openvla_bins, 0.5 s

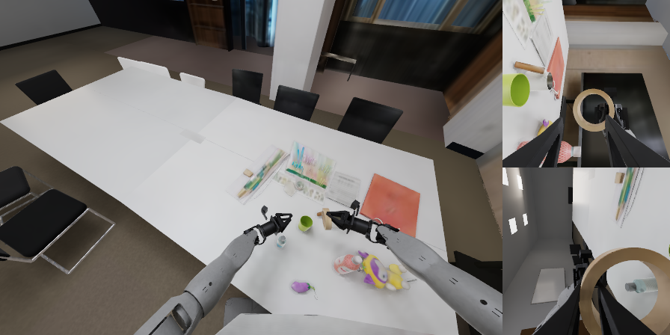R 350 213 760, -84 -25 48, 23 63 74, 18. L 183 242 816, 89 -35 28, -1 -63 -78, 43. Base. Camera 1007, -1 -63 -78

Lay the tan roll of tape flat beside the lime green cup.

91 109 129 131 104 138 0 128 126 128 128 127 128 119 128 128 128
